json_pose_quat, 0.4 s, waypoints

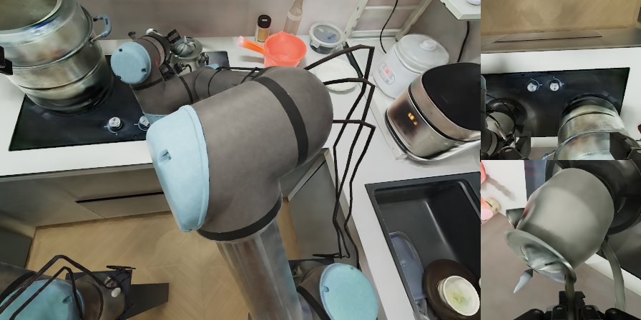R 715 119 205, 86 -8 -50, -21 84 -50, 12. L 367 347 424, 47 1 -88, -3 100 0, 87. Camera 42 -28 745, 44 -10 -89, -6 -99 8
{"right": {"position": [0.715, 0.119, 0.205], "rotation": [0.467, -0.224, 0.838, -0.172], "gripper": 0.012}, "left": {"position": [0.367, 0.347, 0.424], "rotation": [0.240, -0.016, 0.971, 0.003], "gripper": 0.087}}

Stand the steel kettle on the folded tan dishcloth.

{"right": {"position": [0.715, 0.120, 0.219], "rotation": [0.471, -0.226, 0.834, -0.178], "gripper": 0.000}}
